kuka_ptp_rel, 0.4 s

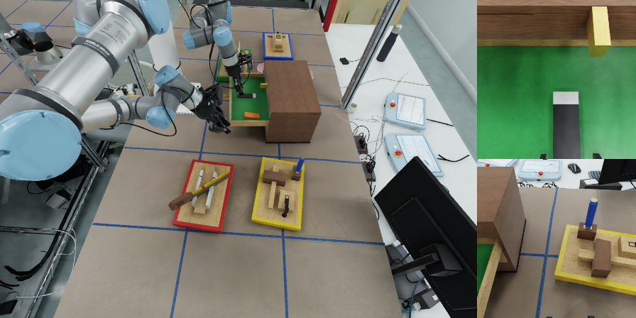R joints 20 -132 143 -45 67 71, 344 -471 276, 62 4 -79, 7 -100 0, 37. L joints -17 -153 -88 -77 -85 -82, 386 -108 165, 29 2 -96, 6 -100 0, 47. Camera 415 -1131 1006, -2 57 -82, 100 5 1

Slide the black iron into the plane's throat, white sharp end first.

R: GRIP(36.4)
L: PTP_REL {A1 -0.07, A2 0.18, A3 0.88, A4 -1.07, A5 -0.05, A6 0.05}
L: GRIP(47.4)
